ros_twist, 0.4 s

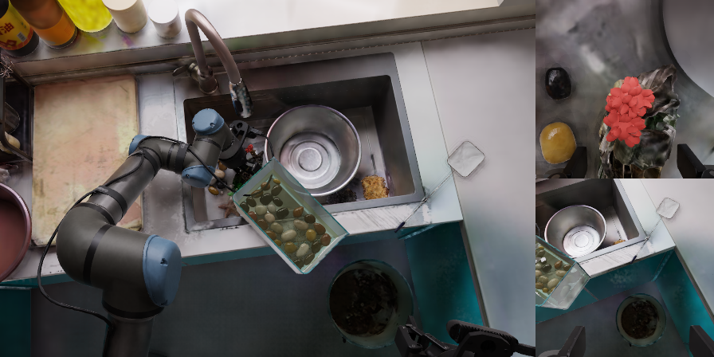R 377 -367 414, 48 0 -88, -1 -100 0, 88. L 713 53 -170, -12 -37 -92, -22 -89 39, 80. Camera 362 -83 1216, 24 5 -97, 21 -98 0

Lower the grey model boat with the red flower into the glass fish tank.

right_twist: {linear: {x: 0.000, y: 0.000, z: 0.000}, angular: {x: 0.00, y: 0.00, z: 0.00}}
right_gripper: {position: 0.088}
left_twist: {linear: {x: 0.004, y: 0.013, z: 0.013}, angular: {x: 0.25, y: -0.49, z: -0.70}}
left_gripper: {position: 0.080}
